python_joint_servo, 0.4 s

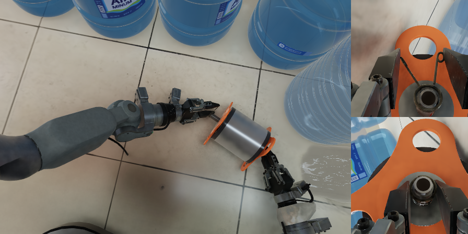R joints -48 55 -46 42 146 -22 -50, 435 -210 61, 77 58 -27, -37 7 -92, 22. L joints 38 -75 38 -33 -133 27 25, 498 -23 42, 53 -75 -39, 49 -10 87, 37. Camera 290 28 772, 18 7 -98, 41 -91 1
right.servo_j([-0.834, 0.957, -0.811, 0.731, 2.542, -0.378, -0.875])
right.gripper.move(0.022)
left.servo_j([0.661, -1.306, 0.662, -0.579, -2.318, 0.477, 0.432])
left.gripper.move(0.037)

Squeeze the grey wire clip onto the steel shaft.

right.gripper.move(0.000)
left.servo_j([0.649, -1.318, 0.732, -0.589, -2.374, 0.449, 0.437])
left.gripper.move(0.026)
